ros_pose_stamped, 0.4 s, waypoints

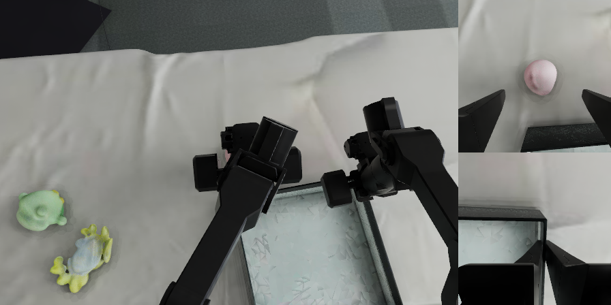R 446 -244 70, 7 0 -100, 10 -100 1, 2. L 519 -17 107, 55 1 -83, -1 -100 -1, 86. Camera 204 46 944, 37 -4 -93, -11 -99 0
right_pose: {position: {x: 0.4465, y: -0.2437, z: 0.0698}, orientation: {x: 0.998, y: 0.050, z: 0.033, w: 0.003}}
right_gripper: {position: 0.0016}
left_pose: {position: {x: 0.5192, y: -0.0168, z: 0.1068}, orientation: {x: -0.958, y: 0.006, z: -0.288, w: 0.005}}
left_gripper: {position: 0.0860}

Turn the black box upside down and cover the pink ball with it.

right_pose: {position: {x: 0.4465, y: -0.2444, z: 0.0704}, orientation: {x: 0.998, y: 0.050, z: 0.029, w: 0.003}}
right_gripper: {position: 0.0000}
left_pose: {position: {x: 0.4615, y: -0.0039, z: 0.0991}, orientation: {x: -0.990, y: -0.015, z: -0.138, w: 0.000}}
left_gripper: {position: 0.0858}
